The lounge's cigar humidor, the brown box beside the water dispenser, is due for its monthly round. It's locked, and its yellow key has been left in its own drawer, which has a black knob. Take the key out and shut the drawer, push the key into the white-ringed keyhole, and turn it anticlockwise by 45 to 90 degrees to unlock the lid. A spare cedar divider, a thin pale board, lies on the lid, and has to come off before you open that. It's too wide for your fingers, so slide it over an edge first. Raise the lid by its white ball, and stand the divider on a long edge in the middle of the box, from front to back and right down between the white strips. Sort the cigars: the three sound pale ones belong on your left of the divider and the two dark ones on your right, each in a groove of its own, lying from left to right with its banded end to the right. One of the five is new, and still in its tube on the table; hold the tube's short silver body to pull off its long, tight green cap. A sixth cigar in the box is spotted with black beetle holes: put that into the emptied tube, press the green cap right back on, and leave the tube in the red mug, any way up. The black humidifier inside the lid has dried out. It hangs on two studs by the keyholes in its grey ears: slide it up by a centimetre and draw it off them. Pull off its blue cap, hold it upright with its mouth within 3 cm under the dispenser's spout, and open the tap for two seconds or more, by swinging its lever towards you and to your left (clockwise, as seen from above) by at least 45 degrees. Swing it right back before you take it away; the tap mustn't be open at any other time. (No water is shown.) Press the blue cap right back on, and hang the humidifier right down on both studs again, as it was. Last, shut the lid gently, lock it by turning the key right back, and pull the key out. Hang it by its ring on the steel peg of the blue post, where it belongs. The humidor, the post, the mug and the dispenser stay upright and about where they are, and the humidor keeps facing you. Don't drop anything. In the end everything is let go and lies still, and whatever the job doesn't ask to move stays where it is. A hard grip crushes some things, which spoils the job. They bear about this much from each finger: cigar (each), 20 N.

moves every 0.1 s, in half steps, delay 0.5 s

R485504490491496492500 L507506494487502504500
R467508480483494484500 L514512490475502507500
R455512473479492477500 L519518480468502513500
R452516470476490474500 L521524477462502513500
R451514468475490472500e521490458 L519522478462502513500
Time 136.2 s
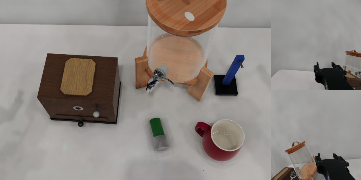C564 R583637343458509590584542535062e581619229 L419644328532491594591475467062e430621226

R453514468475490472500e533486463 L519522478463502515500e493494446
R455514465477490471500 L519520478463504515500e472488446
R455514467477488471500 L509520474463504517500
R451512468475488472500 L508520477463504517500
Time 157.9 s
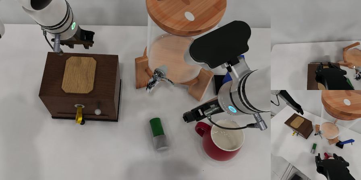C564 R535648313486595528588500547062e587597271 L469649355502594535600500494028e436577283

L498536501500498500500
L499538498
L499528498
L500520500
L499520498
L495512483498492501500
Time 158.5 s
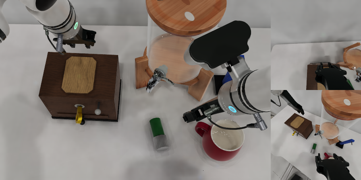C564 R535648313486595528588500547062e587597271 L469652355502594535600500494028e437577283

L491506469498486501500
L487502462498486501500
L483504463498486501500
L482504466501486502500
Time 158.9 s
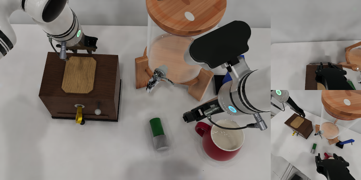C564 R535648313486595528588500547062e587597271 L469657355502594535600500496028e437580282

L484504465501486502500
L485502471498488501500
L487502477498490501500
L490478480501494496493
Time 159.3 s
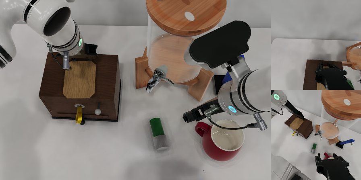C564 R535648313486595528588500547062e587597271 L468657349499594535600499505028e434583281

L493458481504496491493
L486468479507492479495
L483492470508492471500
L475506463509490466500e424558422
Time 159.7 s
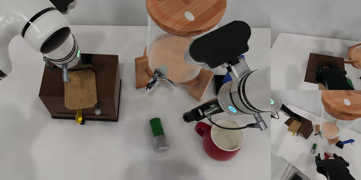C564 R535648313486595528588500547062e587597271 L467656342497594535599499513027e429585278

L476506465509488466500e433560411
L476506465509488466500
L479506464509490466500
L477506463508490464500
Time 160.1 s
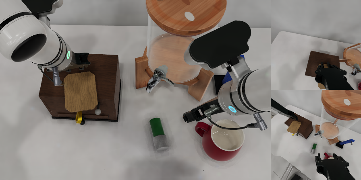C564 R535648313486595528588500547062e587597271 L466651338508592539598485515022e421588273

L479506462508490464500
L477504465508488464500
L479504464508488464500
L481504464510488464500
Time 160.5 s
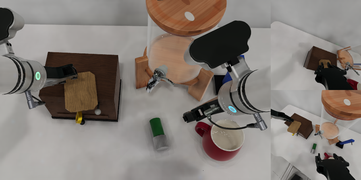C564 R535648313486595528588500547062e587597271 L463651331530583548588457519022e408599252

L481504464510488464500e519524391
L479504464508488462500
L481502464507488460500
L482502468508488462500
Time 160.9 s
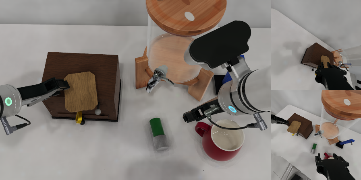C564 R535648313486595528588500547062e587597271 L460651326544571555576438519022e404605233

L485504471508486462500
L491506477508486462500
L496510480510486462500
L503512489512486463500
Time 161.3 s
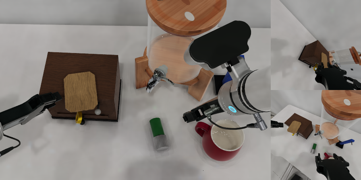C564 R535648313486595528588500547062e587597271 L457651318558551564555418516022e409610213

L509516493512486463500
L512514499512486469500
L511512503511488474500
L510508505510492478500
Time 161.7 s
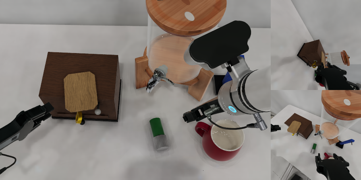C564 R535648313486595528588500547062e587597271 L455652314562533571535407513022e418613205

L507504504506494486500e502506516
L509504504507494488500e500504515
L503510503506494486500
L505510503508494483500
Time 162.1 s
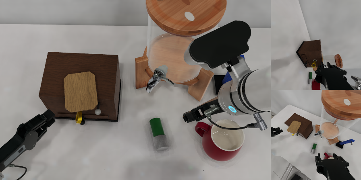C564 R535648313486595528588500547062e587597271 L457656313560513579513401506022e428618206

L506500505507496490500
L505498503
L501496502
hold
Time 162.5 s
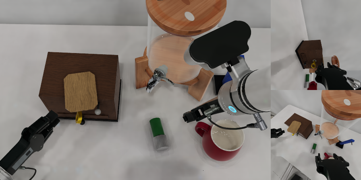C564 R535648313486595528588500547062e587597271 L458658313557503582503400502022e430620210

hold
L517496514500498500500
L533494528500496500500
L528496519
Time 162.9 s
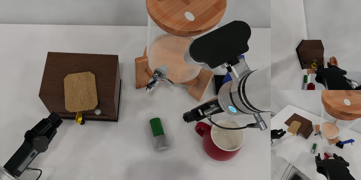C564 R535648313486595528588500547062e587597271 L458658313556500583500400500022e432621213

L519502515
L516504518e493500504
L519500524e488498508
L510500522
L507500517
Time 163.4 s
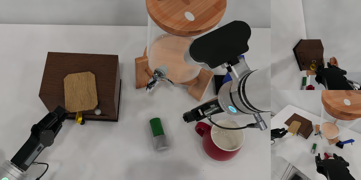C564 R535648313486595528588500547062e587597271 L463657317555499584500400499022e434621213

L507502509500500500478
L505502503500500500478
L502500499500500500488
hold
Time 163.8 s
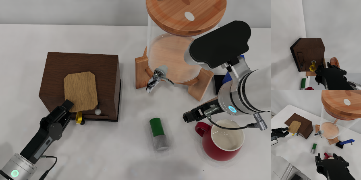C564 R535648313486595528588500547062e587597271 L465657321554499584500400499022e434621214

hold
hold
L500488500
L500474500
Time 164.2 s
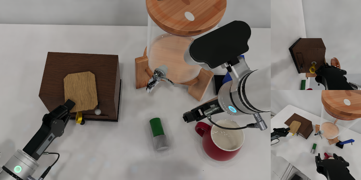C564 R535648313486595528588500547062e587597271 L466657322554499584500400499004e434621215

L499482498e483494478
L497498497e484494488
L494502500
hold
hold
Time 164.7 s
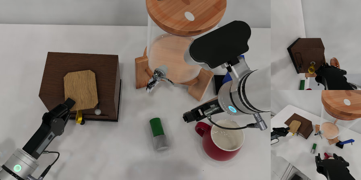C564 R535648313486595528588500547062e587597271 L467654322555499584500400499004e433621214

hold
hold
hold
R469506501501502502473 L483486486498502507497
